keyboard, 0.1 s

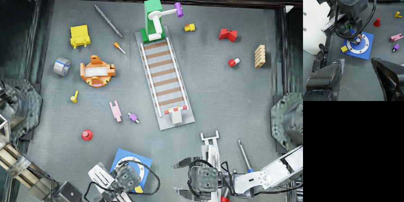R 64 748 -5, -83 56 3, 2 -1 100, 44. L -59 869 10, 43 76 50, -67 -10 73, 16. Camera 948, 1 97 25, 100 -1 0

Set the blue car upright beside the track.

L> f2 x16
